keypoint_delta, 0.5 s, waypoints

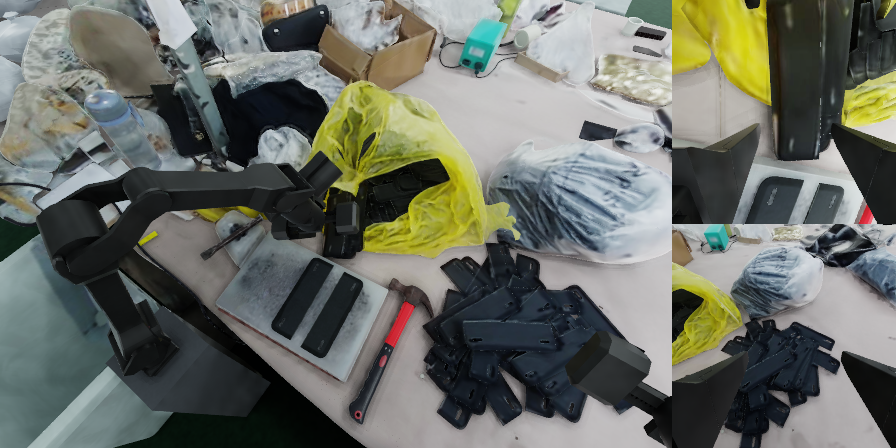R 353 391 51, 43 63 64, 83 0 -56, 86. L -19 632 363, 35 92 18, 94 -34 -10, 66. Camera 681, 0 85 52, 100 0 0

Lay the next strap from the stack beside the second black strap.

R500500500 L512521496494502507501497502
